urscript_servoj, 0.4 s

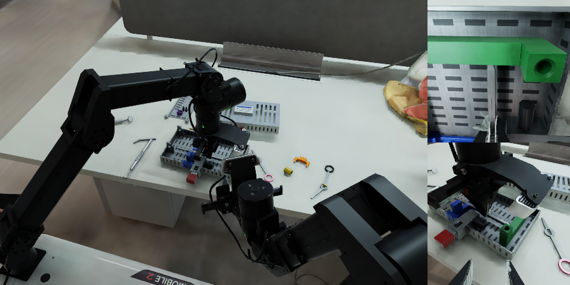R joints 46 81 14 51 15 3, 275 -74 84, 81 50 -31, 52 -85 1, 29. L joints -39 138 125 -74 -3 55, 388 19 29, 5 -1 -100, -100 4 -5, 5. Camera -213 -181 690, 68 21 -70, 30 -95 0
servoj([0.7946, 1.4212, 0.2445, 0.8847, 0.2636, 0.0567]) # right
rq_move(172) # right
servoj([-0.6832, 2.4167, 2.1838, -1.2909, -0.0591, 0.9591]) # left
rq_move(240) # left

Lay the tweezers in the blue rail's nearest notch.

rq_move(170) # right
servoj([-0.6986, 2.4524, 2.2395, -1.3164, -0.0590, 0.9424]) # left
rq_move(255) # left
